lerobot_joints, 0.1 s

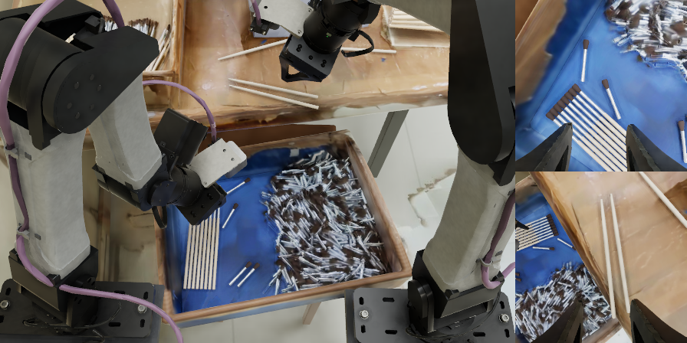R joints 20 105 74 -44 -17 -47, 347 -49 293, 13 37 -92, 94 -35 -1, 31. L joints -29 114 18 32 10 17, 218 76 113, 29 -35 -89, -75 -66 1, 36. Camera -130 -11 906, 44 1 -90, 3 -100 0
{"right_j1.pos": 20.1, "right_j2.pos": 104.7, "right_j3.pos": 73.7, "right_j4.pos": -43.9, "right_j5.pos": -17.5, "right_j6.pos": -47.0, "right_grip.pos": 35, "left_j1.pos": -28.9, "left_j2.pos": 114.5, "left_j3.pos": 17.9, "left_j4.pos": 32.3, "left_j5.pos": 9.5, "left_j6.pos": 17.5, "left_grip.pos": 40}

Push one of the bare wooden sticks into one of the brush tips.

{"right_j1.pos": 21.7, "right_j2.pos": 109.2, "right_j3.pos": 73.7, "right_j4.pos": -39.7, "right_j5.pos": -19.4, "right_j6.pos": -49.2, "right_grip.pos": 34, "left_j1.pos": -28.6, "left_j2.pos": 125.8, "left_j3.pos": 22.4, "left_j4.pos": 42.6, "left_j5.pos": 10.9, "left_j6.pos": 19.0, "left_grip.pos": 40}
